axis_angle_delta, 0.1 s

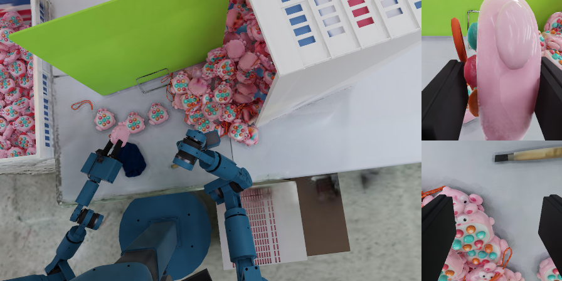R 437 -288 194, -1 0 -100, -19 98 0, 46. L 497 48 161, 85 -45 -26, -33 -85 41, 33. Camera 343 -318 1206, 11 -1 -99, -11 -99 0

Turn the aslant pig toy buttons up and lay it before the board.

right position: -0.1 -0.8 0.0; rotation: -0.16 -0.73 -0.67 0.4; gripper: 4.6
left position: 0.2 4.7 -0.3; rotation: 0.95 -0.27 0.16 24.2; gripper: 0.0
